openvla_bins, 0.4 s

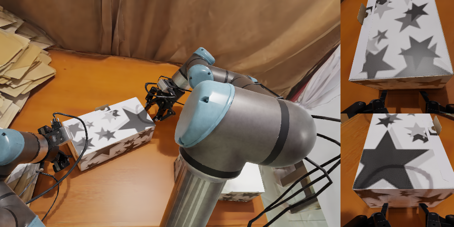R -83 10 977, -66 66 37, -53 -75 39, 53. L -340 115 817, 3 16 99, 44 88 -16, 54. Camera 855, 24 -57 -78

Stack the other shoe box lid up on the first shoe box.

127 127 125 128 128 128 154 130 126 127 128 128 128 154
